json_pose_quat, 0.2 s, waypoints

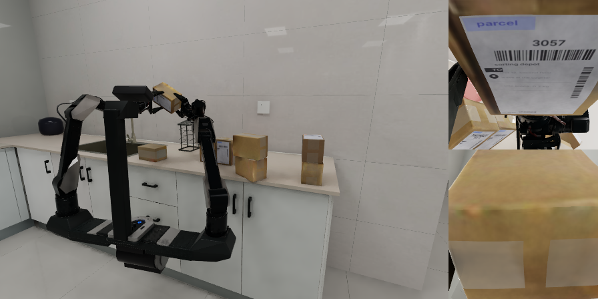R 471 22 355, 23 83 50, 54 32 -78, 96. L 444 90 363, 73 -64 23, -55 -35 76, 106. Camera -737 -523 371, 95 20 -22, 21 -98 0
{"right": {"position": [0.471, 0.022, 0.355], "rotation": [0.810, -0.497, -0.047, -0.307], "gripper": 0.096}, "left": {"position": [0.444, 0.090, 0.363], "rotation": [0.566, 0.618, 0.055, 0.543], "gripper": 0.106}}

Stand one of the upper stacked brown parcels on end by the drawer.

{"right": {"position": [0.468, 0.024, 0.356], "rotation": [0.812, -0.497, -0.052, -0.303], "gripper": 0.062}, "left": {"position": [0.449, 0.083, 0.366], "rotation": [0.572, 0.614, 0.048, 0.542]}}
